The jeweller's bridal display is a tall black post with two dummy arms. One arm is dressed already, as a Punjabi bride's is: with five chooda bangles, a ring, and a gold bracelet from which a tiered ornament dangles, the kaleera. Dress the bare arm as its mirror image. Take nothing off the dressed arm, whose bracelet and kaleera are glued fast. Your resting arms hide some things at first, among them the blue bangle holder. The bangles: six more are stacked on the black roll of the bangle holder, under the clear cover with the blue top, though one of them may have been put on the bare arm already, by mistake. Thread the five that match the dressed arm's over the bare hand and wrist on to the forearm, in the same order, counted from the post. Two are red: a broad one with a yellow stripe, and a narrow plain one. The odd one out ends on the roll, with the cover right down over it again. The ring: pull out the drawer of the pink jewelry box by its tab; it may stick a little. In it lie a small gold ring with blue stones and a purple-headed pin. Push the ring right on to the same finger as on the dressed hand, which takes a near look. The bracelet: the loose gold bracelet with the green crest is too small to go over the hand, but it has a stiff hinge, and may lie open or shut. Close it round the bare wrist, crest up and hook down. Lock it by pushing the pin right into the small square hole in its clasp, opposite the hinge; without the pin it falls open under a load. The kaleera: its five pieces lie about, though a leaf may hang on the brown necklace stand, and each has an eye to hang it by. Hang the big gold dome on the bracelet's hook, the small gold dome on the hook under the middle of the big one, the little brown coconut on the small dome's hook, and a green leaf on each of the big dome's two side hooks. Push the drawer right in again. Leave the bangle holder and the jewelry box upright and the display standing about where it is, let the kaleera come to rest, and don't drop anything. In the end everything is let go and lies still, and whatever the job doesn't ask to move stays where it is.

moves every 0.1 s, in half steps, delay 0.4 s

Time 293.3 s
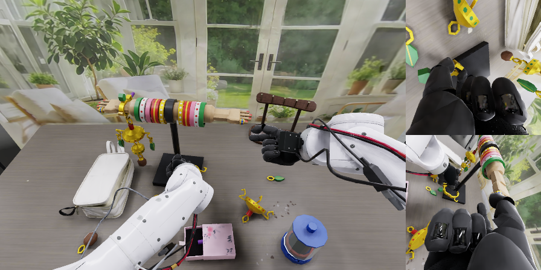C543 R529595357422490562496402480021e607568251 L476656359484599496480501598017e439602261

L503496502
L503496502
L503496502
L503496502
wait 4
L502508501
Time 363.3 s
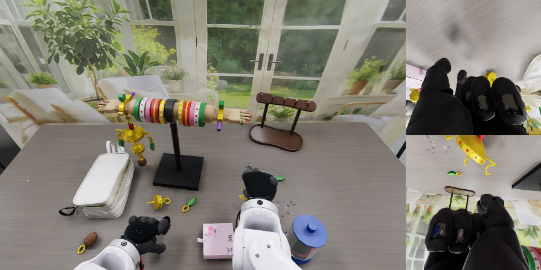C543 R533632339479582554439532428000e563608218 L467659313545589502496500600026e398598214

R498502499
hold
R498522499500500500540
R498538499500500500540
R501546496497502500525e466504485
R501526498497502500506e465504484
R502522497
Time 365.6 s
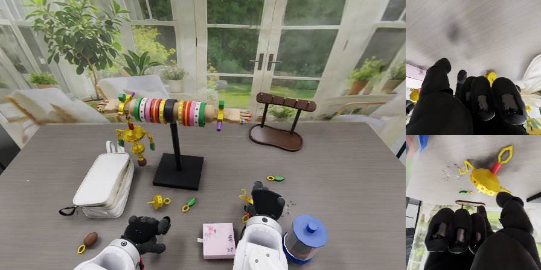C543 R536647337481582553434530431039e552608211 L467659313545589502496500600025e398598214

R500514500
R500518500
R502516501
R502516501501500498500
R500516500e487500498
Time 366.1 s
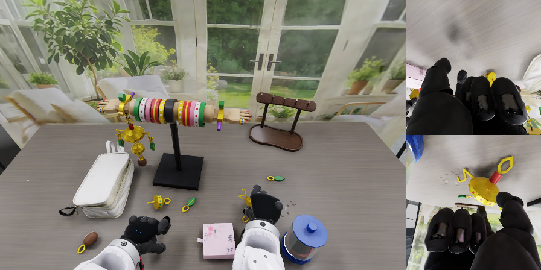C543 R536653337481582553434529431039e551609212 L467659313545589502496500600025e398598214

R498514499
R501508498499500502467
R501504498500500500467
R502502497498500499489
R500502497498500499489
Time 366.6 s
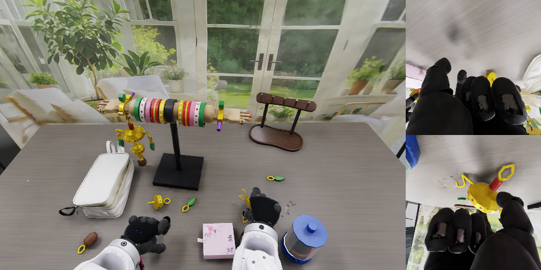C543 R536656337481582554434530431039e549609212 L467659313545589502496500600025e398598214

R500502497500500500489
hold
hold
hold
hold
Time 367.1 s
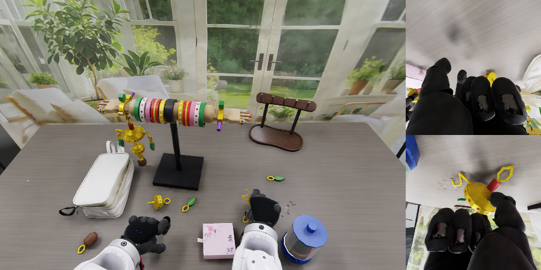C543 R536656337481582554434530431023e549609212 L467659313545589502496500600025e398598214

R501476498
R501452498
R500430503
R498426506
R499452504
R499476504
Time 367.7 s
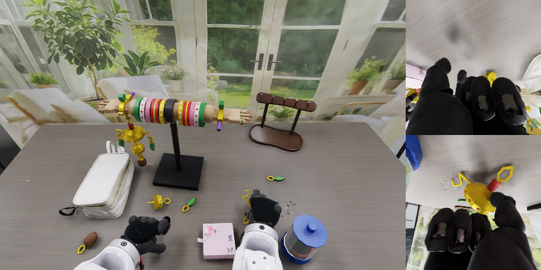C543 R536653336481583552434529430023e550609212 L467659313545589502496500600025e398598214

R502494501
R500494503
R500494503
R500492503
R500494503
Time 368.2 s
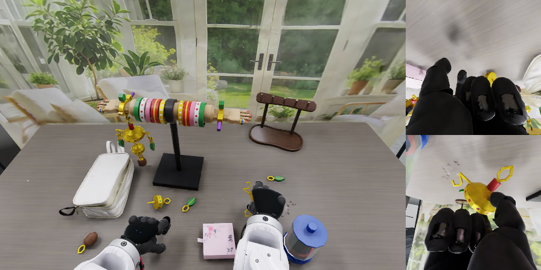C543 R536645336481582553434530431023e551608211 L467659313545589502496500600025e398598214

R500496503
hold
R498498503e500500503
R492496504500498503490e502500504
R481494509503494507490e502500504
R472490514506492512490e503502507
R465486517509492514490e505502511
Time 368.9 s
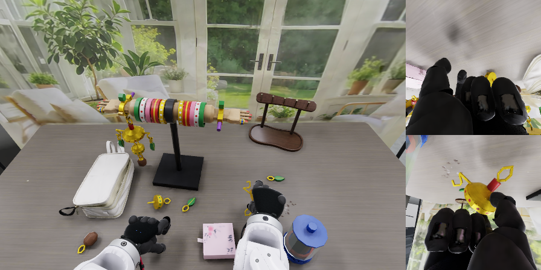C543 R536644337481582554434530431023e552608211 L467659313545589502496500600025e398598214

R457484518510490517490e505502514
R450480521512488521490e505502514
R448472524514488525490e505502516
R446468523514490528490e506502519
R446462523515490531490e508502520
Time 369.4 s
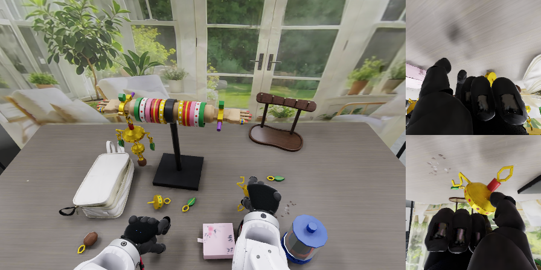C543 R529641340469576557435527429023e552609213 L467659313545589502496500600025e398598214

R448458521517490532490e509502521
R452454522518492533490e509502521
R458452521517494537490e508502523
R465448521516496539490e510502524
R473448520516498539490e510500524
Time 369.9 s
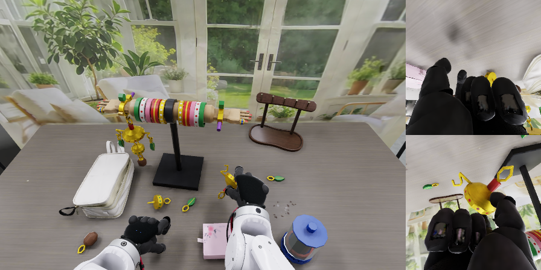C543 R515632346446556562436520426023e554609217 L467659313545589502496500600025e398598214

R482448519517502542490e508500526
R491452516514506542490e510500524
R500458517512508541490e510500527
R508464516510510541490e510498527
R518472516508512540490e510498524
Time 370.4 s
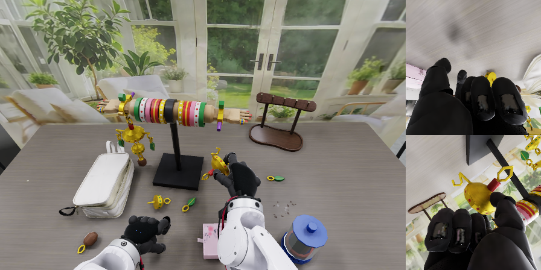C543 R508619350430523568431507427023e556609223 L467659313545589502496500600025e398598214

R524480515505514538490e510498524
R529490514500516537490e508498526
R532496513499518536490e510498524
R536504511497520535490e508496523
R536512509495520531490e508496523
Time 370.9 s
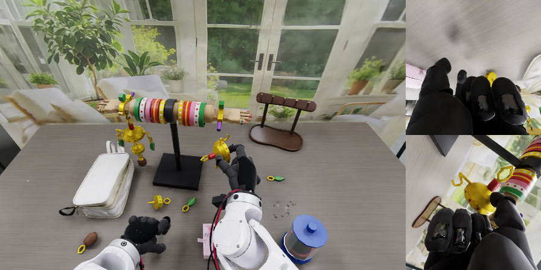C543 R511611354436492576425484435023e558609229 L467659313545589502496500600025e398598214

R535520506494520528490e508496520
R532524503491518526490e506496519
R529526501491518523490e505496516
R527524500492516519490e505496516
R524524498491514516490e505496514
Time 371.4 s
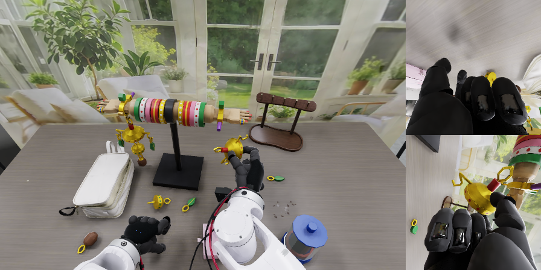C543 R520613356454479586423461449023e560609234 L467659313545589502496500600025e398598214

R521522498492512514490e505498511
R514518498493510513490e503498510
R511514498494508508490e501498508
R506508499498504503490e501498506
Re500500503
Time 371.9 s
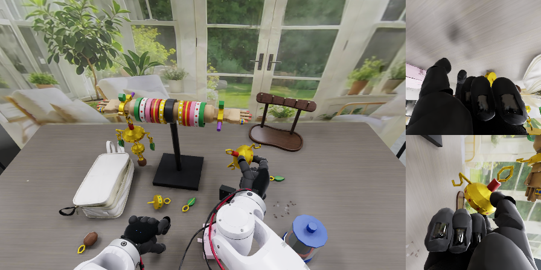C543 R528620356472480594426442466023e562608237 L467659313545589502496500600025e398598214

hold
hold
hold
hold
R496498502500502507490e495500504
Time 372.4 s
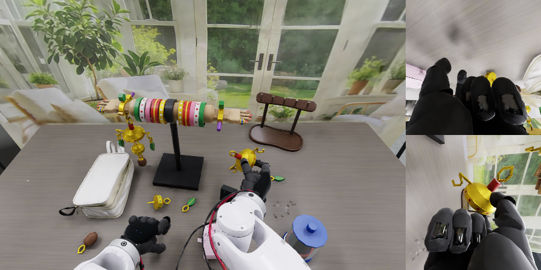C543 R529622355476482595427439470023e562607239 L467659313545589502496500600025e398598214

R485492511503506527490e485502514
R468484521506510549490e470502525
R453476528506514566490e458500534
R443474528505516575490e452498539
R436474528502518576490e450494542
R436478520498516570490e454492540
R442480515499512556490e462492532
R464484509498508533490e476494520
